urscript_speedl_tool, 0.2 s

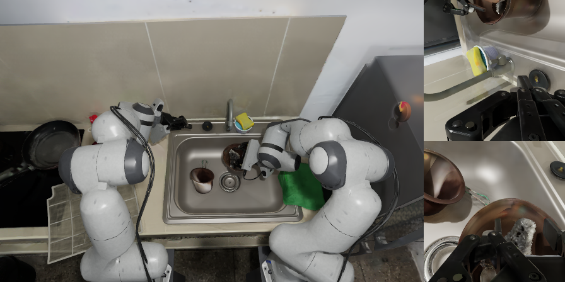R 103 1151 588, -69 59 41, 30 -29 91, 56. L -115 1049 688, 80 58 14, -60 80 9, 1. Camera 1208, -1 87 50, 100 1 0

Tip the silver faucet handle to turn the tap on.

speedl(in_tool([0.043, 0.048, -0.217, 0.00, -0.02, 0.02]), a=5) # right
rq_move(0) # right
speedl(in_tool([0.000, 0.000, 0.000, 0.00, 0.00, 0.00]), a=5) # left
rq_move(254) # left
